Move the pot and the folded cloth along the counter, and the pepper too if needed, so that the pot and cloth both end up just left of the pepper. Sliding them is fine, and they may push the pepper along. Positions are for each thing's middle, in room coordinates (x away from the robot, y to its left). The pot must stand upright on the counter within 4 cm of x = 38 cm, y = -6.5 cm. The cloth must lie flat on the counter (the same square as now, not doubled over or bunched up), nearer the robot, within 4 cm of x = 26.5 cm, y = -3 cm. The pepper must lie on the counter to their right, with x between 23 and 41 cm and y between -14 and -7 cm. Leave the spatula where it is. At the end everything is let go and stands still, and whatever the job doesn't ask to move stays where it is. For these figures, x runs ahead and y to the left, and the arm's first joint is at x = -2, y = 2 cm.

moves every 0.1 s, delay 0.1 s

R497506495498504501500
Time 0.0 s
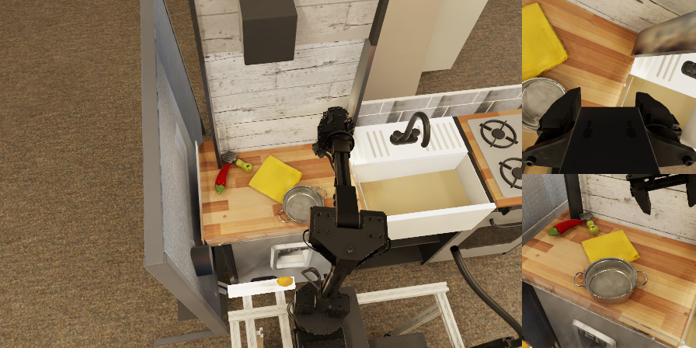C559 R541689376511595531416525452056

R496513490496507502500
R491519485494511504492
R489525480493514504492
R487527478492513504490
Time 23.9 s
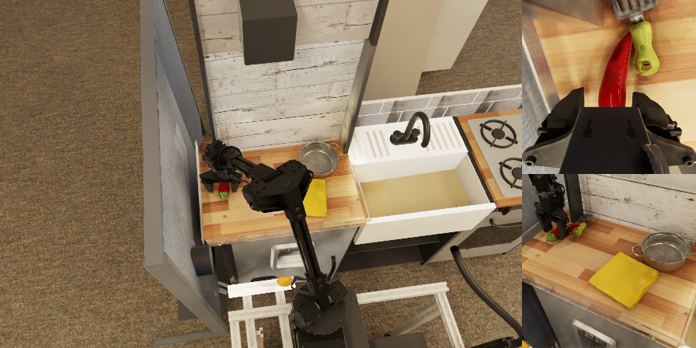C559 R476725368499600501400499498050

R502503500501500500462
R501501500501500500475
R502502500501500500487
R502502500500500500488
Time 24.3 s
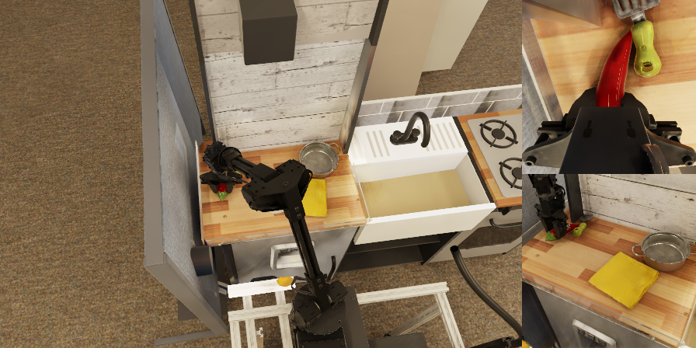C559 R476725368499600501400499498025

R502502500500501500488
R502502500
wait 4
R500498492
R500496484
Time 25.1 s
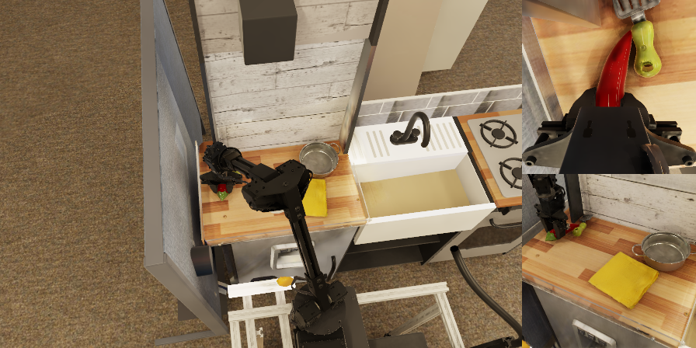C559 R476725368498600503400498498025

R502491479
R501486479
R506478482
R510470485
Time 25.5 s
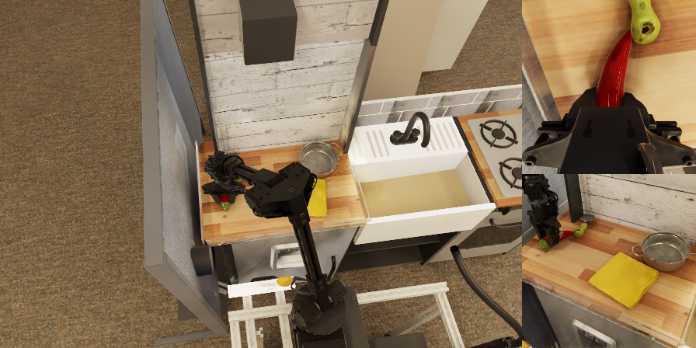C559 R479723359500600500400500499025

R521474493
R531483499
R530490502
R532493505
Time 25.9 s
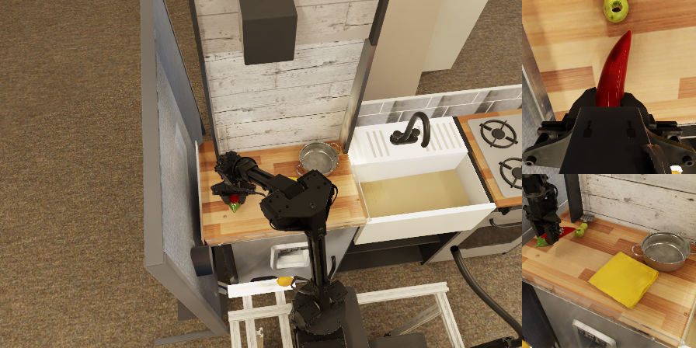C559 R488717357500600501400500498025

R535495506501500500490
R537496506
R537496508
R538496509
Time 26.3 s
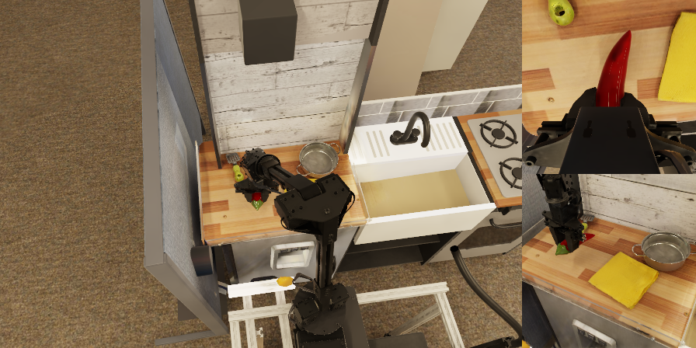C559 R501716358501600500400501496025

R537496508
R537496507
R538496507
R537496507
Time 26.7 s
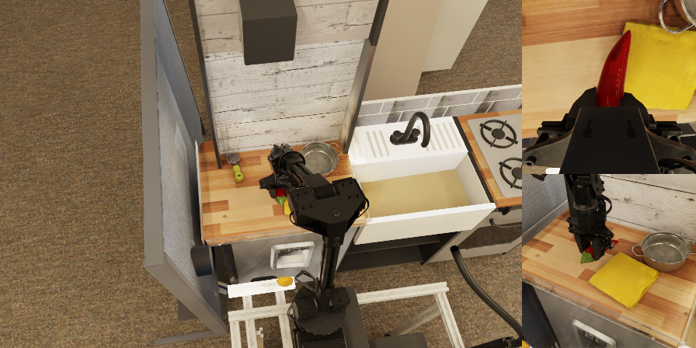C559 R515716361501600500400501495025

R537496507
R538497507
R537497508
R538496508501502501490
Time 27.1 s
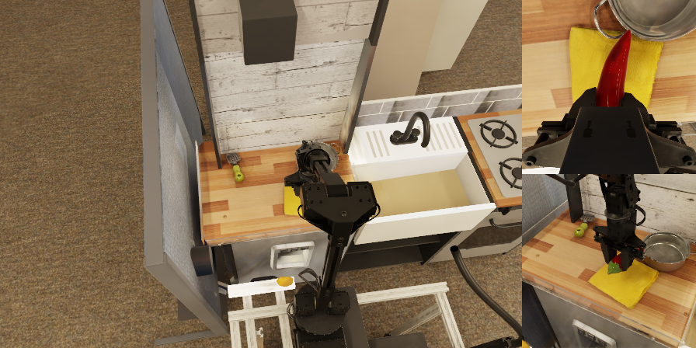C559 R530716362501600500400501495025

R538495509
R538496508
R535500507
R531503506
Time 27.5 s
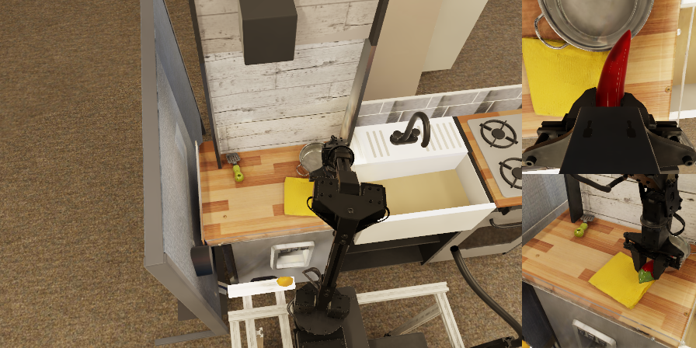C559 R543716365501600502400501495025

R524503504
R514507503
R507509503
R504510503
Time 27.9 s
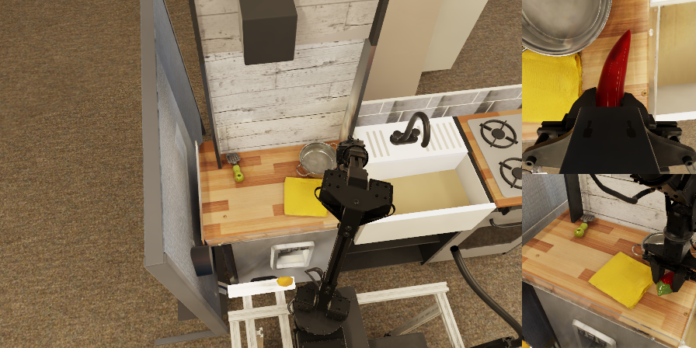C559 R549720365500600500400500496025

R503506503
R502505503
R502505502
R502505502
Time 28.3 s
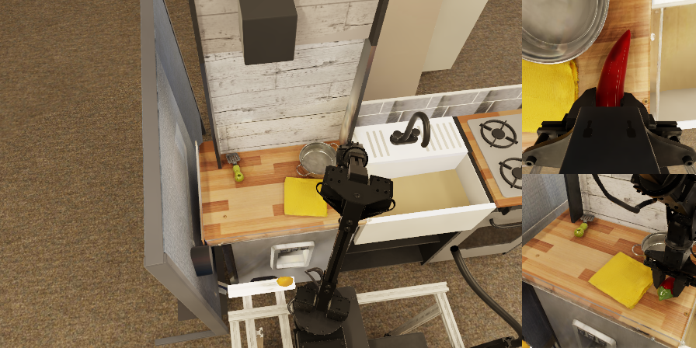C559 R549723366500600501400500496025

R502505502
R502505502
R502504502
R502501501500500500516
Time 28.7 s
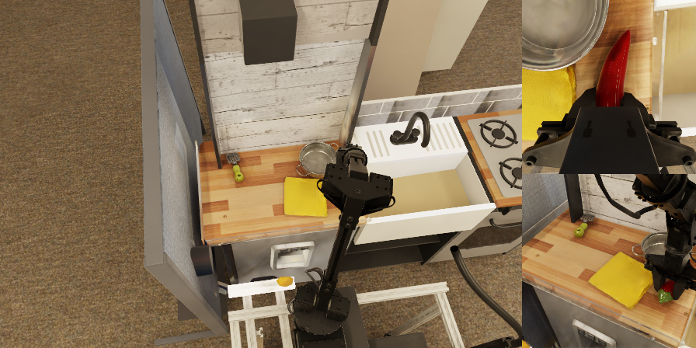C559 R550725367500600502400500496025

R502499501500500500516
R502499501500500500512
R502498502
R502498502
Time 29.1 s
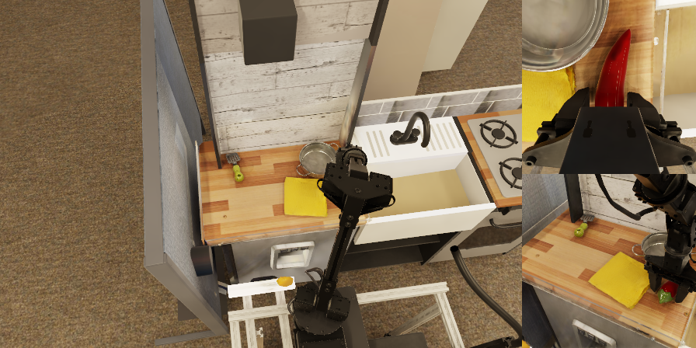C559 R550725366500600501400500496039

R502499502
hold
hold
hold
